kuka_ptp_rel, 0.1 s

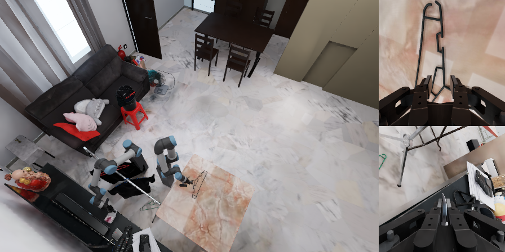R joints -188 -32 81 -124 -34 -171, 716 -7 689, -3 84 -54, 44 50 75, 5. L joints -133 -90 150 -164 -64 35, 59 668 819, -17 46 -87, 22 -84 -49, 30. Camera 608 923 3115, -47 -23 -85, -44 90 0

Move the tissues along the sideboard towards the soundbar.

R: PTP_REL {A1 0.00, A2 -0.14, A3 0.01, A4 0.09, A5 0.01, A6 0.00}
R: GRIP(0.2)
